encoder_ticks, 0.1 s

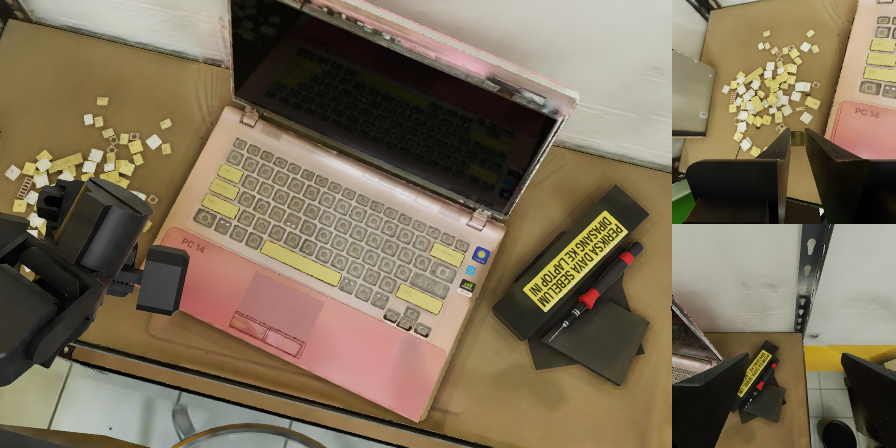R joints 0 71 73 -44 -1 0, 356 -311 263, 74 1 -67, 0 -100 -1, 85. L joints -19 71 43 -40 -22 -17, 270 284 86, 46 24 -85, 9 -97 -22, 11. Camera 127 -4 877, 27 7 -96, 25 -97 0
2043,2858,2879,1548,2038,2050,85,1828,2851,2536,1597,1795,1854,11

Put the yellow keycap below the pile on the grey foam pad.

2043,2858,2879,1548,2038,2050,85,1812,2872,2560,1603,1803,1858,8
